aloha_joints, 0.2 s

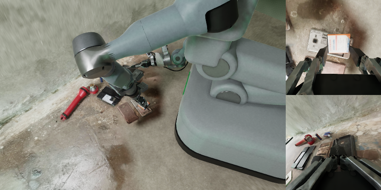R joints -70 60 -20 65 66 39 -6, 393 -179 50, 91 26 -32, 9 -89 -45, 2. L joints -6 -62 107 -87 -31 11 22, 240 76 40, -22 -30 -93, -90 43 7, 52. Camera 3 780 1019, 20 -61 -77, -95 -32 0
[-0.097, -1.077, 1.862, -1.519, -0.533, 0.192, 0.385, 0.52, -1.222, 1.040, -0.348, 1.129, 1.150, 0.675, -0.106, 0.02]

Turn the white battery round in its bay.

[-0.120, -1.117, 1.918, -1.503, -0.323, 0.070, 0.390, 0.12, -1.253, 1.099, -0.244, 1.069, 1.089, 0.643, -0.160, 0.00]
